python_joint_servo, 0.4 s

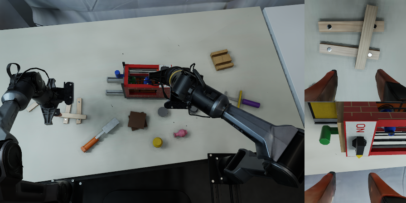R joints 41 85 -63 -29 50 -114, 319 -127 211, 57 -3 -82, 16 99 7, 34. L joints 7 100 -59 -1 55 93, 297 292 85, -1 0 -100, -100 5 1, 44. Camera 6 -2 869, 32 -7 -94, -14 -99 2
right.servo_j([0.722, 1.487, -1.106, -0.510, 0.877, -1.991])
right.gripper.move(0.034)
left.servo_j([0.120, 1.747, -1.029, -0.021, 0.967, 1.629])
left.gripper.move(0.044)

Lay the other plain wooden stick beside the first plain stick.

left.servo_j([0.053, 1.722, -0.976, -0.031, 0.936, 1.696])
